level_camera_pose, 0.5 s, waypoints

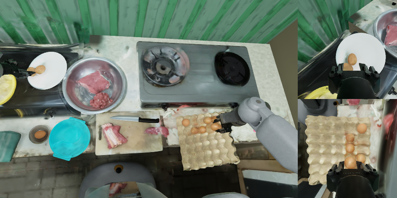R 496 916 194, 0 100 -1, -14 0 99, 40. L -440 909 449, 28 84 47, 77 9 -63, 54. Camera 1137, 15 93 33, 99 -16 0
R624729299500600499486500599040 L390727362528584547577509437054

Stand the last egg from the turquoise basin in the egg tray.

R624737299499600500486500599030 L394734366527585545577509437054
